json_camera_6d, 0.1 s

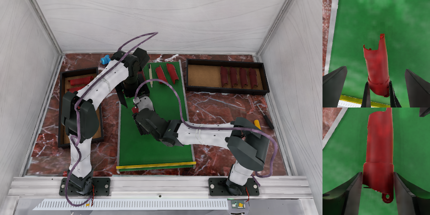R -76 58 948, -45 -33 83, 84 -47 27, 40. L -115 -28 958, -7 39 92, 92 -33 21, 74. Camera 952, 1 -51 -86
{"right": {"position": [-0.076, 0.058, 0.948], "rotation": [-0.298, -0.818, -0.492, 0.842, -0.468, 0.269], "gripper": 0.040}, "left": {"position": [-0.115, -0.028, 0.958], "rotation": [-0.381, -0.863, 0.333, 0.922, -0.326, 0.209], "gripper": 0.074}}

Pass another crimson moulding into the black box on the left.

{"right": {"position": [-0.078, 0.040, 0.935], "rotation": [-0.222, -0.812, -0.540, 0.878, -0.407, 0.250], "gripper": 0.016}, "left": {"position": [-0.119, -0.023, 0.978], "rotation": [-0.454, -0.858, 0.240, 0.882, -0.395, 0.258], "gripper": 0.074}}
